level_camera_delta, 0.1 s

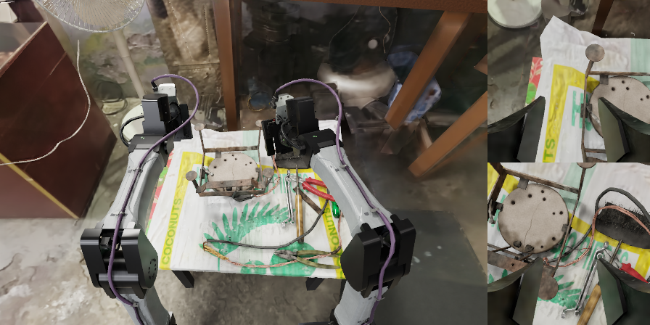R 89 590 541, -30 59 75, 93 3 35, 61. L -221 565 587, -6 44 90, 100 -2 7, 60. Camera 854, -1 78 62, 100 2 0

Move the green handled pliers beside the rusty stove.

R539498422491472490499 L498503483495502501501
